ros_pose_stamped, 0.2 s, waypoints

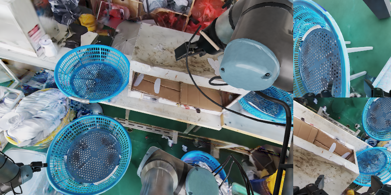R 375 -368 1374, 49 -1 -87, -1 100 -2, 88. L 364 360 623, 3 -61 -79, -5 79 -61, 59. Camera 62 -60 1703, 48 -29 -83, -33 -93 13
right_pose: {position: {x: 0.3746, y: -0.3678, z: 1.3740}, orientation: {x: -0.009, y: 0.968, z: -0.009, w: 0.251}}
right_gripper: {position: 0.0876}
left_pose: {position: {x: 0.3639, y: 0.3601, z: 0.6233}, orientation: {x: -0.027, y: 0.946, z: -0.324, w: 0.007}}
left_gripper: {position: 0.0595}

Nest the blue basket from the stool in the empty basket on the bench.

left_pose: {position: {x: 0.3649, y: 0.3472, z: 0.6065}, orientation: {x: -0.028, y: 0.946, z: -0.324, w: 0.007}}
left_gripper: {position: 0.0603}
